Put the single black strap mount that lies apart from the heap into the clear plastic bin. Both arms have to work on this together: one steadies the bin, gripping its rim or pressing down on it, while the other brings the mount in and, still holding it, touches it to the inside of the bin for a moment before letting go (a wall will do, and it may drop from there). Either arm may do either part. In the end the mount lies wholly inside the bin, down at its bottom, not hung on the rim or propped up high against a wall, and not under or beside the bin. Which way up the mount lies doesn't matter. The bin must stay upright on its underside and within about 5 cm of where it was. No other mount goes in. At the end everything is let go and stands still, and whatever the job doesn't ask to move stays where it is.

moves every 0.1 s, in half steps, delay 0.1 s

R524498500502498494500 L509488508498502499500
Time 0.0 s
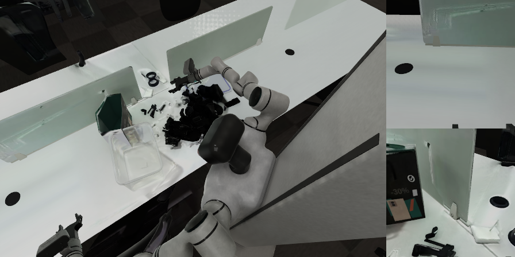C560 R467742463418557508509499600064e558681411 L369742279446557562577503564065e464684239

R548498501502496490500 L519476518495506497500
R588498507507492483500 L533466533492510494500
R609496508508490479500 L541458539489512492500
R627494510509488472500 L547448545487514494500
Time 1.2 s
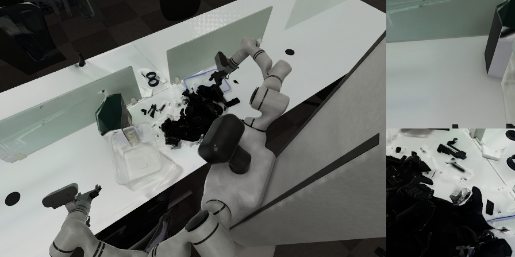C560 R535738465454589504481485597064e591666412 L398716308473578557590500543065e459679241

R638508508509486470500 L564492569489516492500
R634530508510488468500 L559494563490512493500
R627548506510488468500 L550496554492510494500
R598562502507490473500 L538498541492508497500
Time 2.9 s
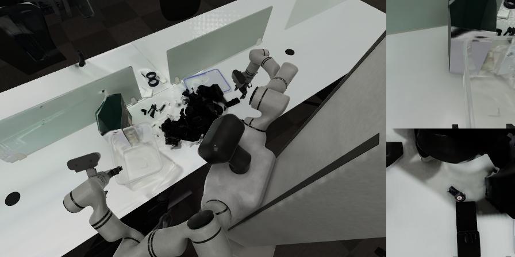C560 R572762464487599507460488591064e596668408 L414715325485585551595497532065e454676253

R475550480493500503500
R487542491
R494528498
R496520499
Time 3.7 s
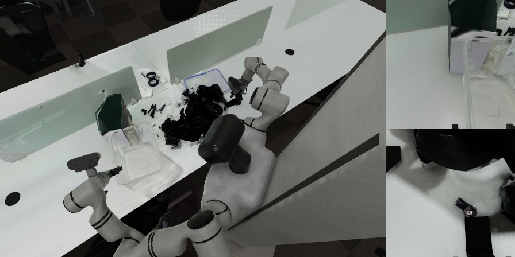C560 R568772461486599504460491591064e589674409 L414715325485585551595497532065e455676253

R500506500
R501512498
R501512498499498502500
R500512500
R496514502
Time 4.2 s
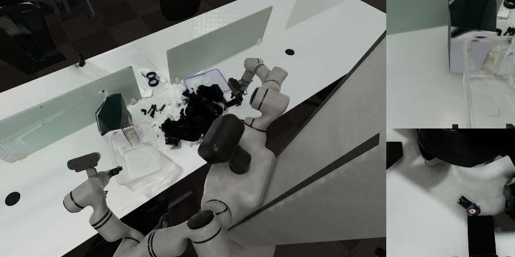C560 R569774461486599503459491591064e588675409 L414715325486585551595497532065e455676253

R494510501
R496508499
R497506501
R497506501
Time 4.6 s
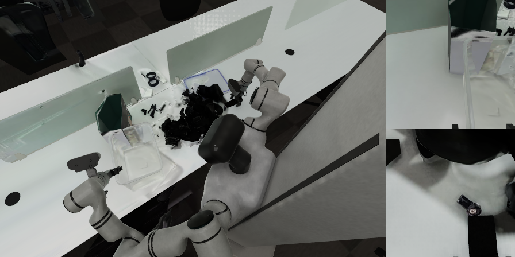C560 R568776461486599503459491591064e586675410 L414715325486585551595497532065e455676253

R497506501
R496506499
R496506499
R497506501
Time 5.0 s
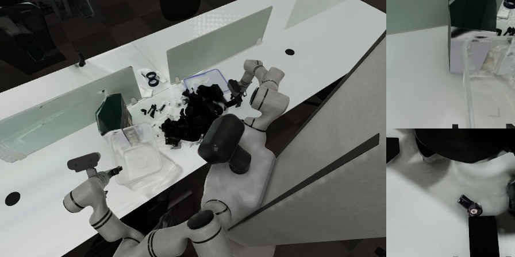C560 R568778461486599503459491591064e585676410 L414715325486585551595497532065e455676253

R497506501
R497508501
R500500500
hold
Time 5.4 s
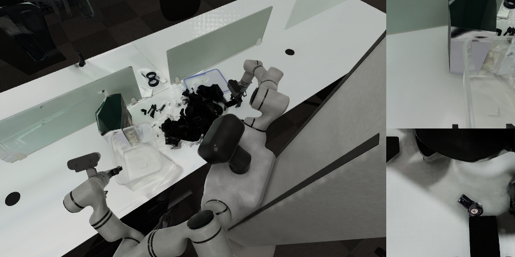C560 R568778461486599503459491591064e584676410 L414715325486585551595497532065e455676253

hold
hold
R500500500500500500494
R500498500500500500494
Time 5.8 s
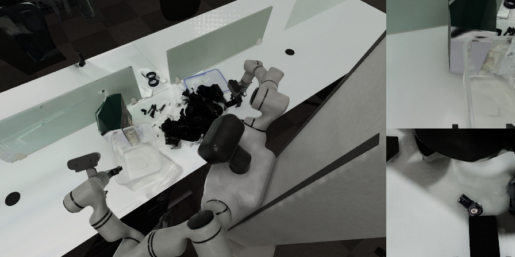C560 R568778461485599503459491591064e585676410 L414715325486585551595497532065e455676253

R500498500500500500460
R499498502500500500460
R500500500500500500460
R499498502500500500466
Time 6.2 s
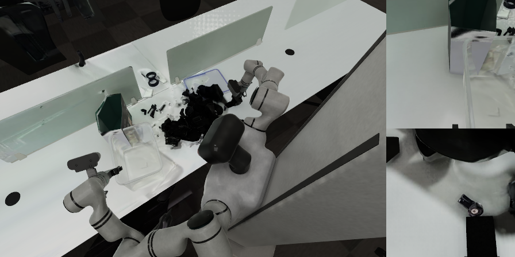C560 R568778461485599503459491591034e585676410 L414715325486585551595497532065e455676253

R499498502500500500466
R500498500500500500466
hold
hold
